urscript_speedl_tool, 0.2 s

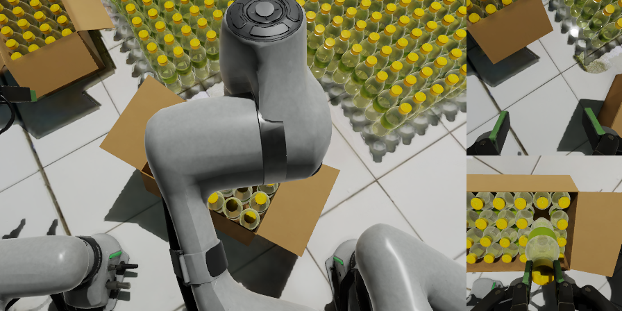R 23 556 183, 1 100 -3, 89 -2 -45, 30. L -486 555 297, 3 90 44, 100 -4 1, 90. Camera 925, -3 96 28, 100 3 0

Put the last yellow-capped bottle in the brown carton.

speedl(in_tool([-0.002, 0.002, 0.019, -0.01, -0.02, -0.02]), a=5) # right
rq_move(254) # right
speedl(in_tool([0.000, 0.000, 0.000, 0.00, 0.00, 0.00]), a=5) # left
rq_move(2) # left
